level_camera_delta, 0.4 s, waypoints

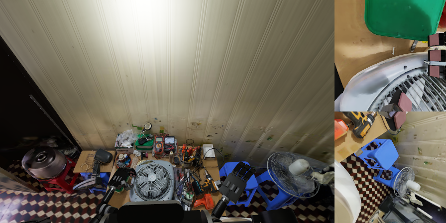R 414 1124 415, -5 37 93, 100 2 5, 117, tips -37 85 167, 68 210 227, 65 238 202, 64 257 170. L -309 1395 509, 96 21 18, 27 -59 -76, 83, tips -27 -97 158, -3 -182 188, -6 -206 163, -10 -223 134. Camera 1521, -1 73 69, 100 1 0

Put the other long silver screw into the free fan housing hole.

Rt499500500i500500500m499500500r500500500 L502500504500500500499t500500500i500500500m500500500r501499500
